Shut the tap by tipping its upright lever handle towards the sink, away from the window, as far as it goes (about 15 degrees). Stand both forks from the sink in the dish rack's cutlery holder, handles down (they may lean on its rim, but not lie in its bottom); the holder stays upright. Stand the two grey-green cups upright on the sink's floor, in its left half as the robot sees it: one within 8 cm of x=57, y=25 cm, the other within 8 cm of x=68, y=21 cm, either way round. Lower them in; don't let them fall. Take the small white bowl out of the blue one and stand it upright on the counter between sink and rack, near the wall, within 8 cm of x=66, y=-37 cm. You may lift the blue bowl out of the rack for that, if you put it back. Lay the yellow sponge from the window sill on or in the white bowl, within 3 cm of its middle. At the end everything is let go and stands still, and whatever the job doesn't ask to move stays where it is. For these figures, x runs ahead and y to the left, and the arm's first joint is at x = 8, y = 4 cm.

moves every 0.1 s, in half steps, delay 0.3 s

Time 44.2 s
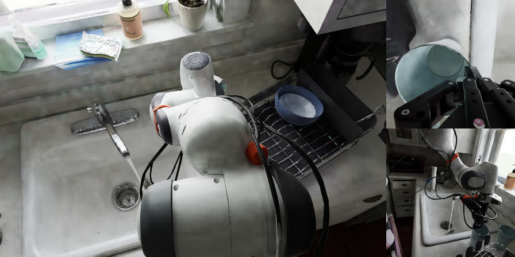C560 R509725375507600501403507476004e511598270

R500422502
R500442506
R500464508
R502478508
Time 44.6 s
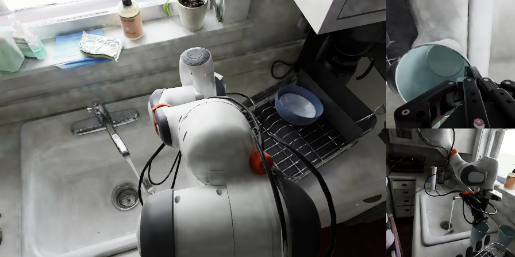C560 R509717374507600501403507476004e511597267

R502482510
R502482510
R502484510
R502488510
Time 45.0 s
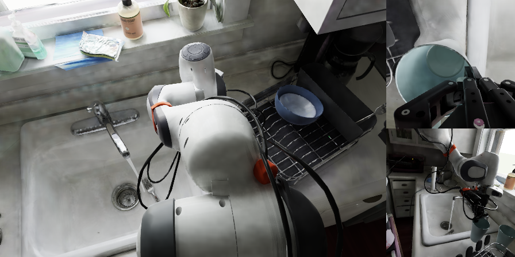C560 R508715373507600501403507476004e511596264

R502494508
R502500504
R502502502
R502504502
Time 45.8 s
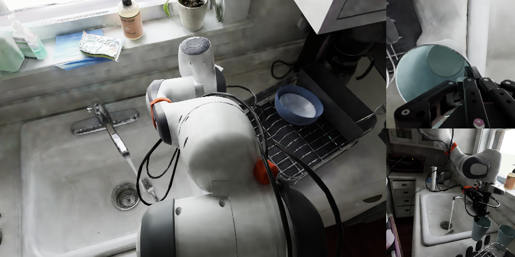C560 R509713374508600500403507476004e511596264

hold
hold
hold
R479494473
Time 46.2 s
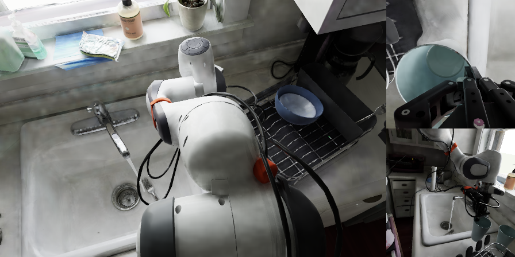C560 R508713374508600500403508476004e511596264

R459488446
R433480409
R418472376
R409466356
R408466348
R408470346
R410476350
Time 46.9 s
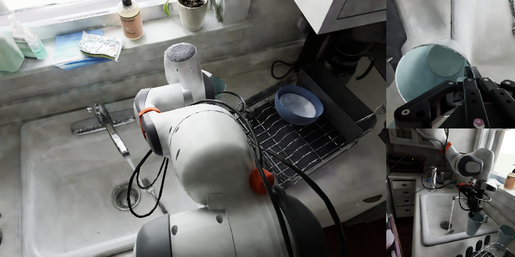C560 R497711364508600499404507475004e511595257

R409484354
R407490356504504502497
R401496363502506504497
R397500369502506504497
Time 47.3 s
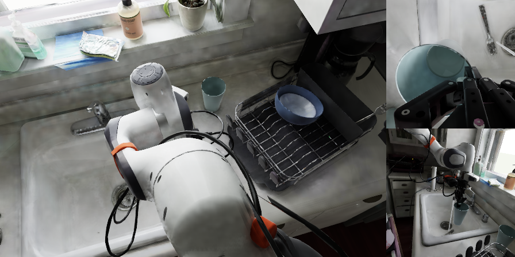C560 R483708348509600499404508474004e512593243

R388506387502506504497
R381512404
R373524434
R366534463498506502497
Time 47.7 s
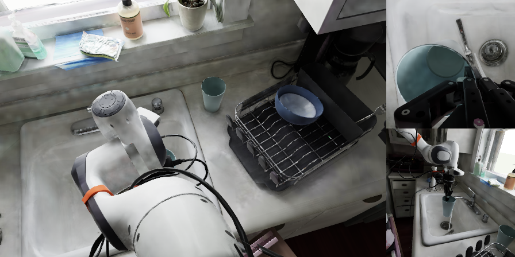C560 R464707328509600501404509474004e514594233

R358544501498506502497
R351552531496506502497
R351560555496504502497
R353564569496504500497
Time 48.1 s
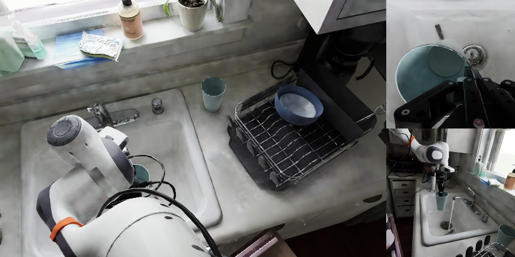C560 R446709320510600502404510474004e510594236

R351566573496504500497
R349566574496504500497
R353576569
R359586563
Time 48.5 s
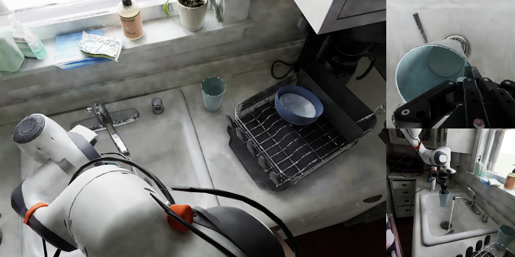C560 R426716327510599502404510474004e499596253

R378608552496504500497
R398626543
R425644532
R445654523
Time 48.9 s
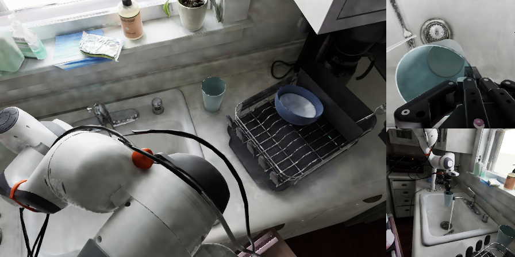C560 R407727336510599502404510474004e486605273

R461652514
R468646510
R474622507
R478600505
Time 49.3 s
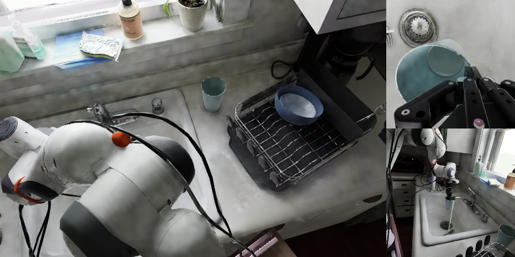C560 R399749340511599500404511474004e476617285

R482572505
R486550505
R488530505
R490520502
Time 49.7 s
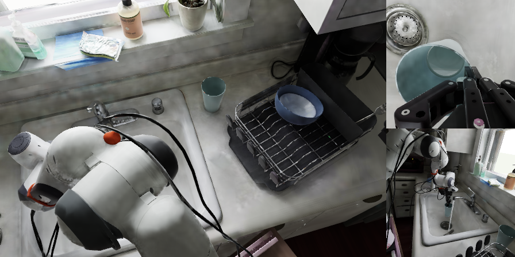C560 R397767340511599500404511474004e469627291

R490510500
R492504500
R492500498
R494498498
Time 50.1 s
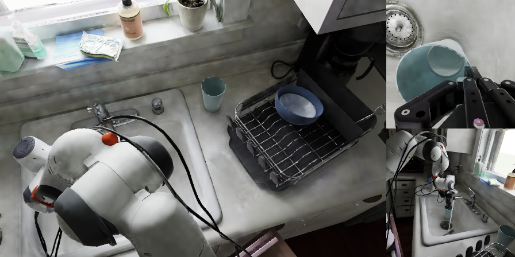C560 R397772341511599500404511474004e467631293

R494498498502504502523
R494498498502504502523
R496500498500502502521
R498500496500502502510
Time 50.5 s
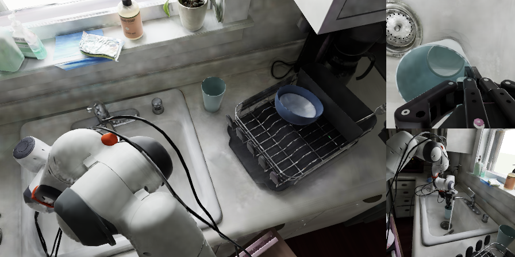C560 R396772341511599500404511475006e467631293

hold
R504502498
R504502496
R504502496
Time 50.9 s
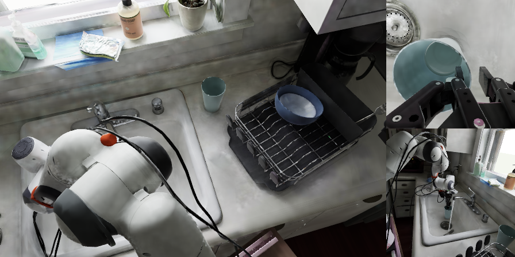C560 R395772341510599500403510476026e467631293

R504502496
R504500496
R502500496
hold
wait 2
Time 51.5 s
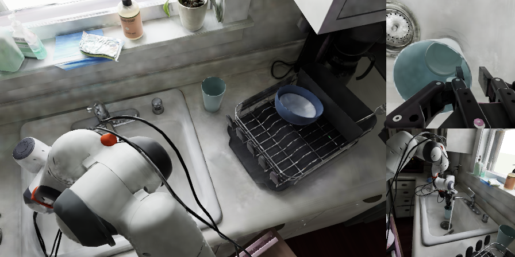C560 R396772341510599500403510476026e467631293

hold
R504462498
R506426496
R539400474500496502500
R574388450498490502500
R612400422498484500500
R636414409498482502500
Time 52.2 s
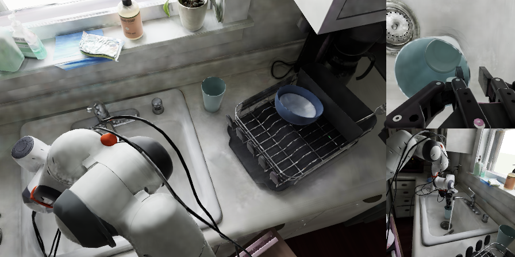C560 R395767342509600502403509477026e469626290

R647428401498480504500
R651434398498478506500
R658436412500476506500
R661436428502476508500
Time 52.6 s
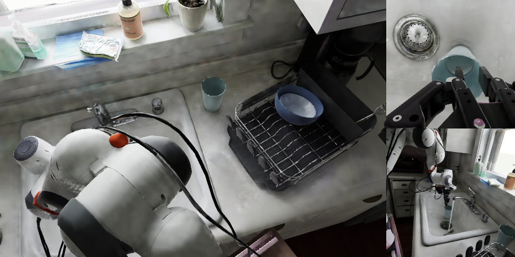C560 R409755332508600502404508472026e479613281

R665440466502474508507
R666446498504472508507
R658460534504472508512
R647474561504472508507
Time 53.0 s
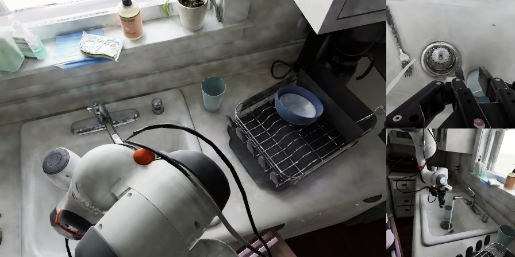C560 R431748322504600502407504463028e492601269

R625518566504472508509
R605558565502474508500
R566606543500478506500
R531642528498482504500
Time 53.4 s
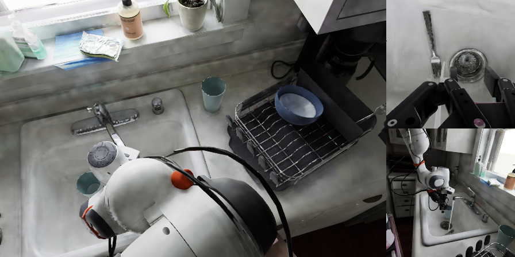C560 R455745329500600504412502453041e500597262

R505646516498486502500
R491638512498488502500
R483596515498490500500
R479556519498494500500
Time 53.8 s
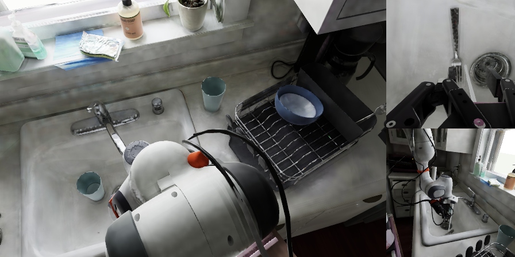C560 R466759332497600505415500448044e499601273

R479526521
R483508521
R485504517
R487504513
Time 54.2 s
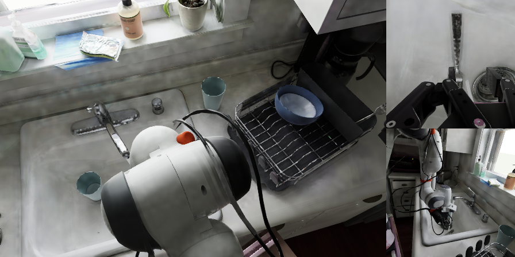C560 R465771332497600504416499446044e495608285

R491506510
R494508506
R498506502
R500504500
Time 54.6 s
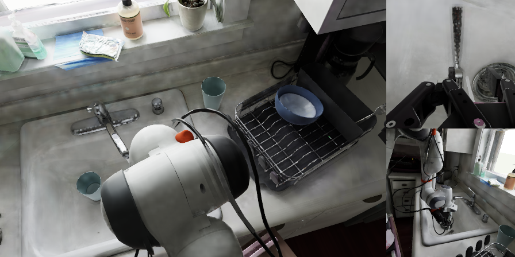C560 R464770334496600505417499445044e494609286

hold
hold
hold
hold
